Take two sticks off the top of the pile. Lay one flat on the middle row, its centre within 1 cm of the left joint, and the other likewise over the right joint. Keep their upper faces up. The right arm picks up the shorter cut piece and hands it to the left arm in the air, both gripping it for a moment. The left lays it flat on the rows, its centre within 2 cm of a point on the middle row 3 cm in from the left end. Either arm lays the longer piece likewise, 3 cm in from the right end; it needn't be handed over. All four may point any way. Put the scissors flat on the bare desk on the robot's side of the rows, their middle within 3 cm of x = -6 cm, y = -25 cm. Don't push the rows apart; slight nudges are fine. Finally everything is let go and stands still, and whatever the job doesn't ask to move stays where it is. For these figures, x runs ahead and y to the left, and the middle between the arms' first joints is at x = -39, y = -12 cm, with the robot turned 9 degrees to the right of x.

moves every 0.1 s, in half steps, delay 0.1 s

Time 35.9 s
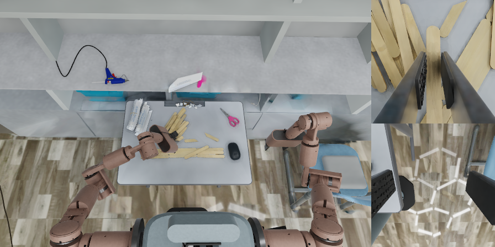C565 R621793353500600504600500499082e640761307 L496814365539588527555501416015e407762311

L487504456e477512483
L494502483e490504493
L499500496
hold
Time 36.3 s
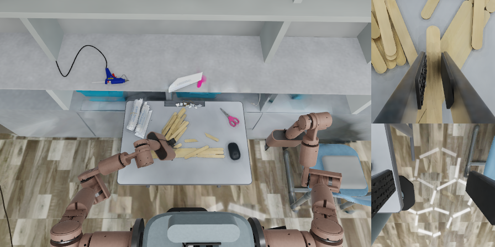C565 R621793353500600504600500499082e640761307 L494814360539588525554500416015e404765308

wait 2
L500512500
L500524500
L499530499e520536469
L497528500e527542462
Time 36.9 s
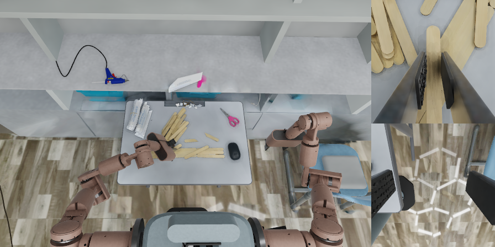C565 R621793353500600504600500499082e640761307 L493818360538589526554501416015e404767306

L503526497
L503516497
L501506499500500500514
L500502500500500500513e511512489
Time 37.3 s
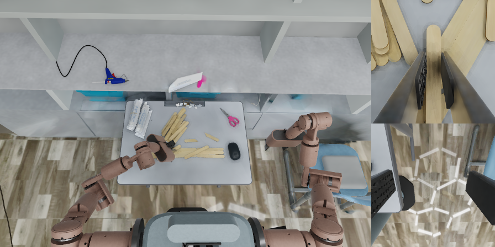C565 R621793353500600504600500499082e640761307 L493822360539589526554501416022e407771302

L500500500500500500505e513510490
hold
hold
hold
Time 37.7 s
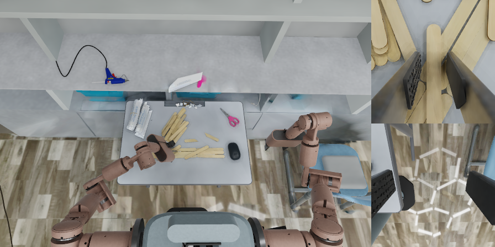C565 R621793353500600504600500499082e640761307 L493822360539589526554501416028e408772301

L500460500500500500514
L500420500500500500514
L503440503501502499505
L503480503e513500501
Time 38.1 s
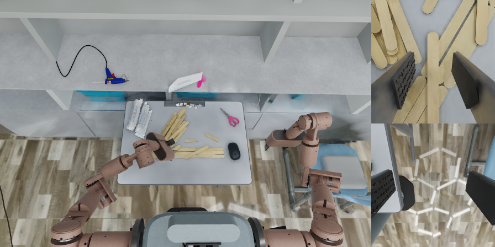C565 R621793353500600504600500499082e640761307 L493812360539588526554501416041e409770304

Le511508494
hold
hold
hold
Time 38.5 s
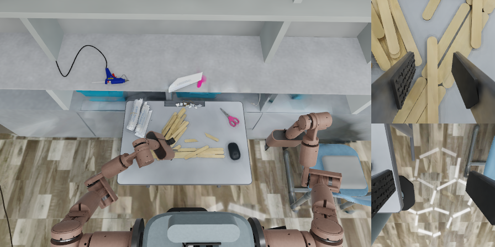C565 R621793353500600504600500499082e640761307 L493812360539588525554500416041e410770304

L499500501500498500500e503500500
L499500501497494500500e506500500
L497498503493488499500e507500501
L494498506492480497500e510500501
L492498506490474499500e511500500
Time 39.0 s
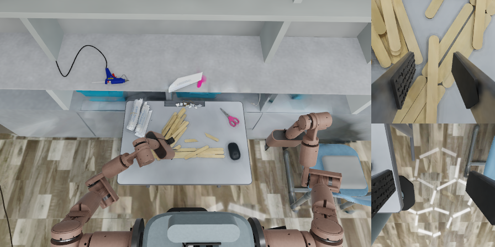C565 R621793353500600504600500499082e640761307 L493812360538589525561496421041e411770304

L492498506487470499500e516500501
L490496507486466497500e516500501
L490496507484462496500e517500500
L487496507483458494500e520500500
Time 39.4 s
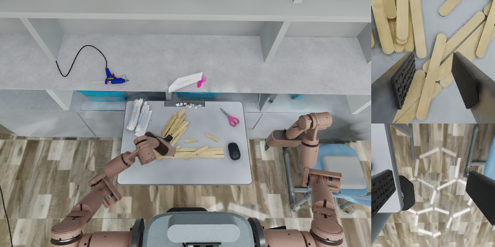C565 R621793353500600504600500499082e640761307 L490812361534591524579487440041e414770304

L486496506482454496500e521500501
L486496503482450496500e524500501
L487496501480448494500e525500500
L486496500479446496500e527498501
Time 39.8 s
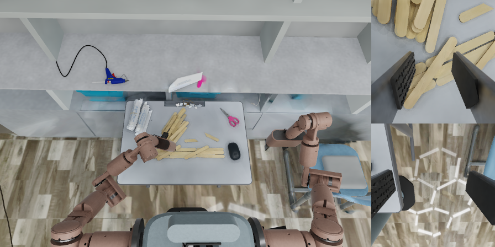C565 R621793353500600504600500499082e640761307 L487811362528593522594477475041e419770304

L484496499479444496500e527498501
L484496496479442496500e527498501
L484496493480442497500e528498500
L486496492480442497500e528496500
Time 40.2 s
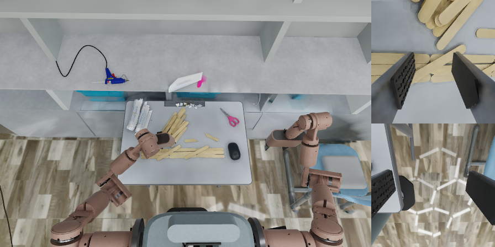C565 R621793353500600504600500499082e640761307 L484811361523596519595474516041e423770305

L487496490480442497500e528496500
L487494487479444499500e530494501
L490494484480446500500e528494500
L490494484483446500500e525496500
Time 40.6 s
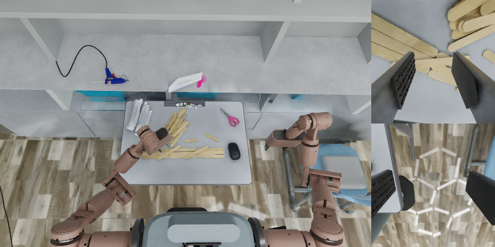C565 R621793353500600504600500499082e640761307 L481810359517598513579479558041e429769305

L491496483483448500500e524496499
L491496483483452500500e524496499
L493496482484456501500e523496500
L494496483486460503500e520496500
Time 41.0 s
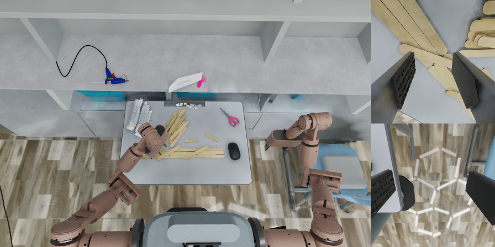C565 R621793353500600504600500499082e640761307 L478809355513599506551488585041e434768305

L494496483489464503500e518496499
L494494486490468501500e516496499
L496496487490472501500e514496500
L499498490493478501500e511496500
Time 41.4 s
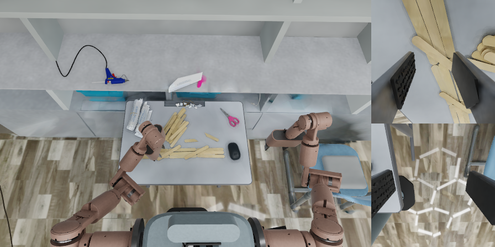C565 R621793353500600504600500499082e640761307 L477808352510599500525497597041e437767304

L499498493494486503500e508498500
L499498496496492501500e506498500
Le503500500
hold
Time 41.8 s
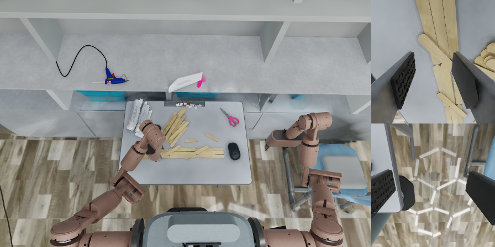C565 R621793353500600504600500499082e640761307 L477808351510600498518500598041e439767305

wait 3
R497500503500498500500e499500501
R486504511500492503500e492500503
R472510520501484507500e483502506
R455514528501476510500e476502507
R439518535501470513500e469500511
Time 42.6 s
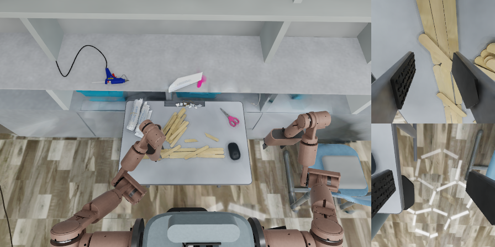C565 R618795356497600504600503507082e638761308 L477808351510600498518500598041e439767304

R428522541501464516500e460500514
R415524545503460517500e453500516
R402526547504456518500e448498516
R393528545509452520500e445496516
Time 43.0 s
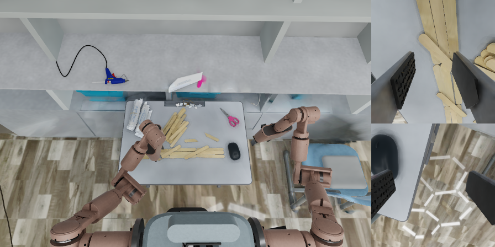C565 R600800366483598503591514539082e628761311 L477808351510600498518500598041e439767304

R384528543509450520500e441496514
R377530538509450520500e436492516
R371528536511448520500e435490514
R369528530516448518500e435490511
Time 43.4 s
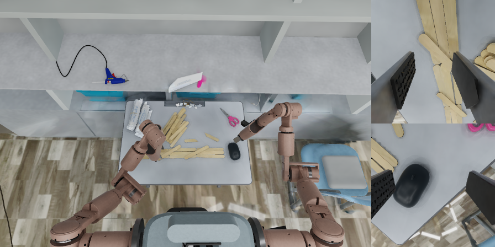C565 R576807375468595502567521571082e616760314 L477808351510600498518500598041e439767304

R367528523516450518500e436488510
R370528514516450516500e438484509
R374524507517452514500e439482507
R380522502516456513500e442484504
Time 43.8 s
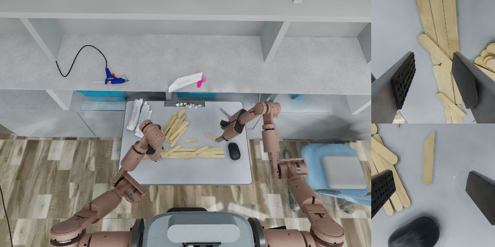C565 R550813379458591500533516593082e604757315 L477808351510600498518500598041e439767304

R388522496516460513500e445482501
R398518492516462510500e449484500
R411518487514468508500e456484499
R424514489513472507500e463486500
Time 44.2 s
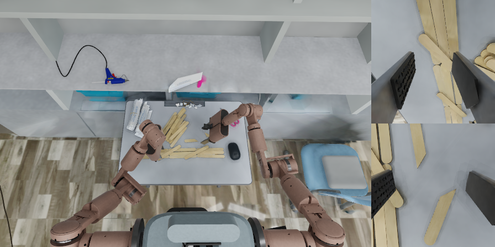C565 R529817378451587498505506600082e594754316 L477808351510600498518500598041e439767304

R441512489510478504500e469486500
R456508490507484504500e477490500
R473504493503490503500e486494500
R489502497e494496500
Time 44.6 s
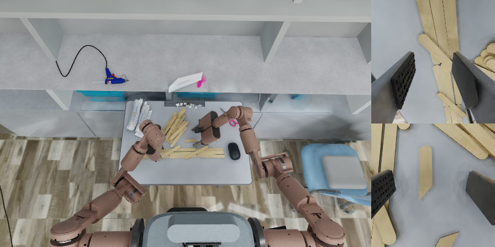C565 R520819376449586496492501600082e590752315 L477808351510600498518500598041e439767304

R497498500
hold
hold
hold
R499502499500500500460
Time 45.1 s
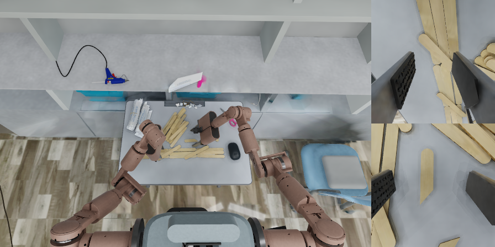C565 R520819376450586496492500600082e589752316 L477808351510600498518500598041e439767304

R497502497500500500460
R499502496500500500475
R499504496500500500488
R499504496500502500494
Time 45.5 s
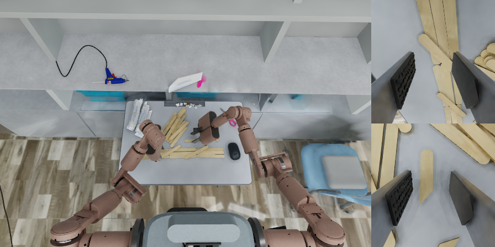C565 R520819376449586496492500600038e589752315 L477808351510600498518500598041e439767304

R499504496
R499504496
R497504497
R497502497e513502501
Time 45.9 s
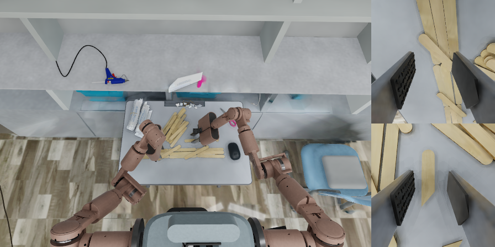C565 R519820375449586497493500600037e589753315 L477808351510600498518500598041e439767304

R499504499e514502503
R500504500
R503506500
R500504500
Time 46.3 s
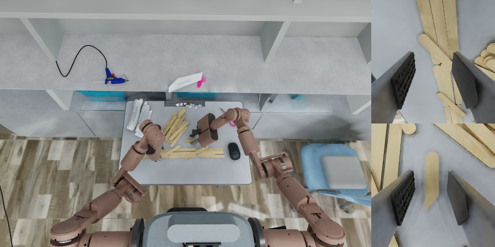C565 R518820374449586496492500600036e590753315 L477808351510600498518500598041e439767304

hold
R500504500
R500506500
R500506500
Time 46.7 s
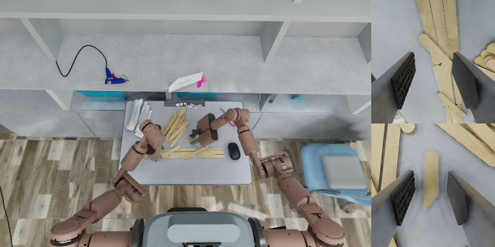C565 R518821374449586496493500600036e590753315 L477808351510600498518500598041e439767304

R500504500
hold
R500504500e511500503
R500506500e513500504
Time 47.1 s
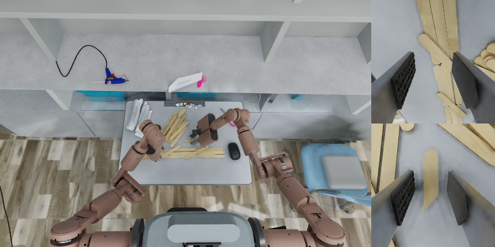C565 R518822374449586496492500600036e590753315 L477808351510600498518500598041e439767304

R503506500
R501506501
hold
R500500500
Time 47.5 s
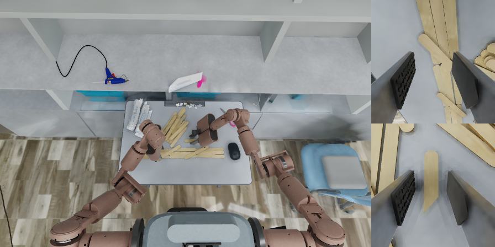C565 R518822374449586496493501600036e591753315 L477808351510600498518500598041e439767304

hold
hold
hold
hold
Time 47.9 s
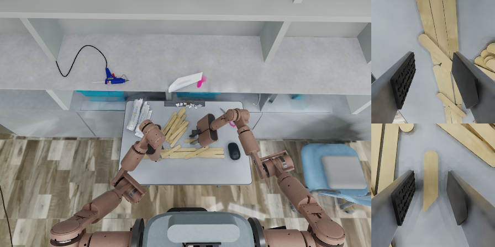C565 R518822374449586496492500600036e591753315 L477808351510600498518500598041e439767304

R500502500
R500502500500500500475
R500502500500500500475
R500502500500500500489
hold
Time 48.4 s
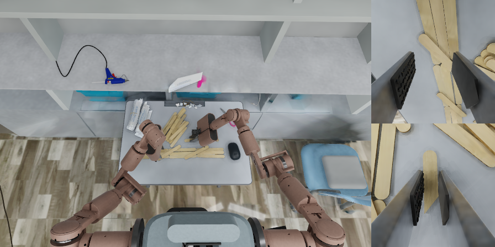C565 R518822375448586497493499600016e591753315 L477808351510600498518500598041e439767304

hold
hold
R501470499500500500506
R500440500
R500428503
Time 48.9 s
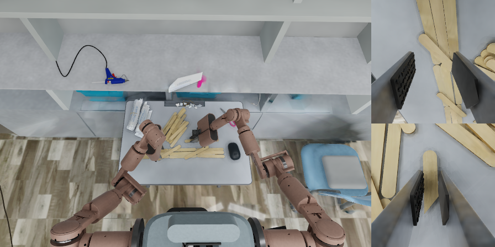C565 R518817374449586496493501600016e592753316 L477808351510600498518500598041e439767304

R500426503
R500456503
R500484503
hold
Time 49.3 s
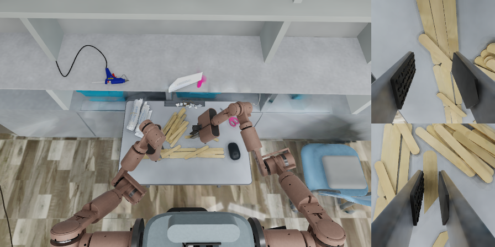C565 R518808375449586497493500600016e592751317 L477808351510600498518500598041e439767304

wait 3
R492506492499502499500e493504496
R472520472499506496500e480520480
R446532446499510493500e463542458
R422534425501516493500e449556438
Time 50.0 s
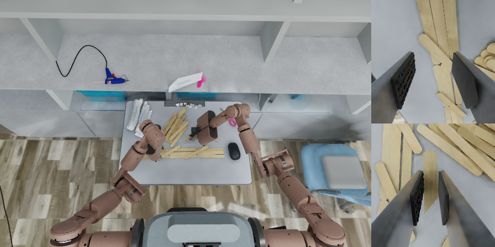C565 R514812370452588498498501600016e588755312 L477808351510600498518500598041e439767304

R407524412503522497500e442560422
R404506410503524503500e442554417
R411488420503524506500e445542422
R428480436501520507500e455528435
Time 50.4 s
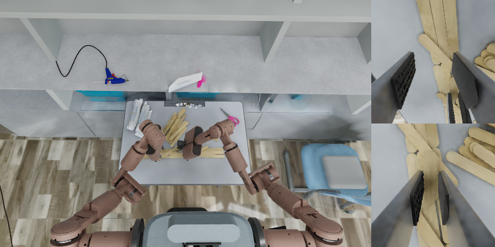C565 R496813353453588508517500598015e579765299 L477808351510600498518500598041e439767304

R453482459501512507500e472516458
R480492483e489506483
R494498497
hold
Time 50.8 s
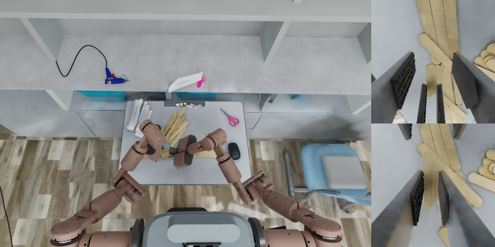C565 R490811347451586511522500598015e573767293 L477808351510600498518500598041e439767304

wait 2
R479474507
R455448514
R465458510e486464531
R486484503e504486521
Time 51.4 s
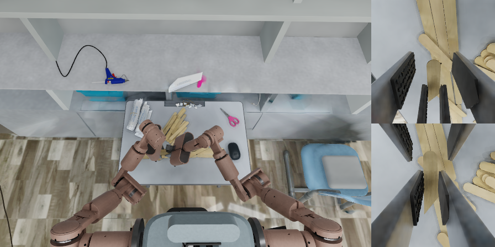C565 R483804349449586511523501597015e571763295 L477808351510600498518500598041e439767304

R501500504
hold
hold
hold
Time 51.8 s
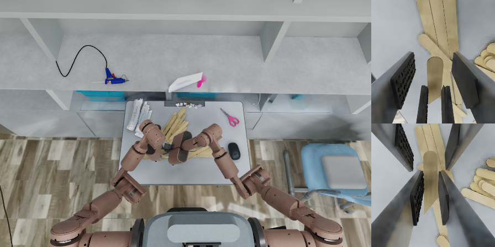C565 R484804350450586511522500597015e571762297 L477808351510600498518500598041e439767304

hold
L500500500500500500470
L500500500500500500470
L500500500500500500486
hold
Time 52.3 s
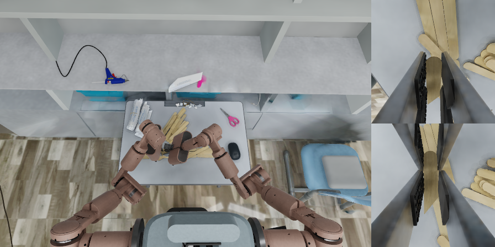C565 R484804349450586511522500598015e571762297 L477808351510600498518500598015e439767304

hold
hold
L500500500500500500506
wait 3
R500500500500500500520
R500500500500500500520
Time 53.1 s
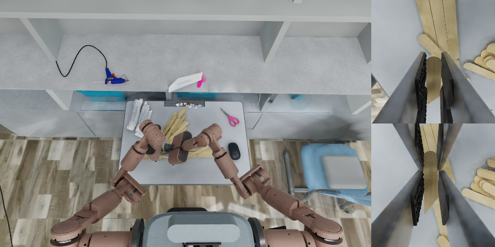C565 R484804349450586511522500598026e571762297 L477808351510600498518500598015e439767304

R500500500500500500509
hold
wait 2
R530472496
R559444489
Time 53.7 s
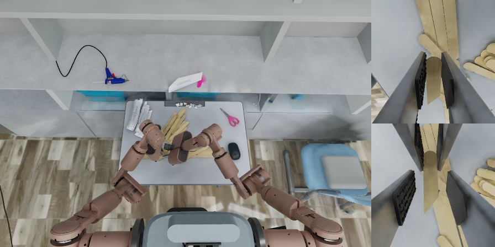C565 R486803349450586511522500598035e572762297 L477808351510600498518500598015e439767304

R542462494e537502523
R514490500e523498517
R503500503
hold
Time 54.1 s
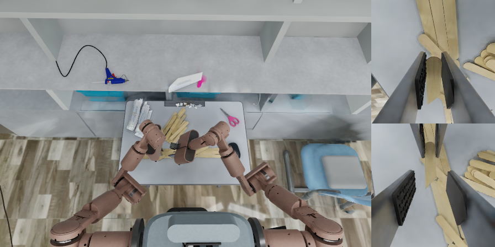C565 R491798348450586511522500597035e577763300 L477808351510600498518500598015e438767304

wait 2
L469510506500492500500e482512493
L393534517499476499500e441532480
L332548521500462500500e411544468
L347538514501466501500e422536470
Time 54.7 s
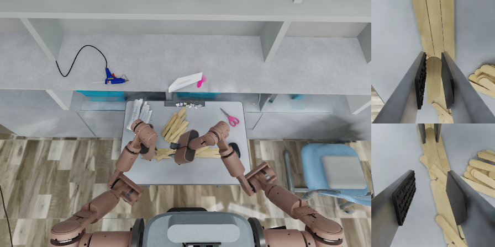C565 R491798348450586511522500597035e577763300 L459813354511599499503500600015e432770302

L424518503501484501500e462516484
L480506500
hold
hold
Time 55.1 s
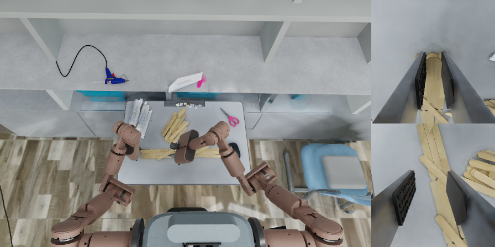C565 R491798348450586511522500597035e577763300 L448815354509600501495500600015e424774299

hold
L501512499
L503524497
L503530497
L503528497e482506493
L501516499499500501514e482502499
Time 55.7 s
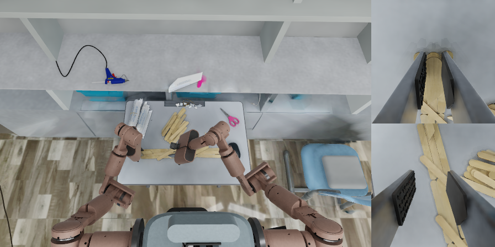C565 R491798348450586511522500597035e577763300 L450820354510599501495499600015e424775297

L499506499499502501512
L500502500500500500505
hold
hold
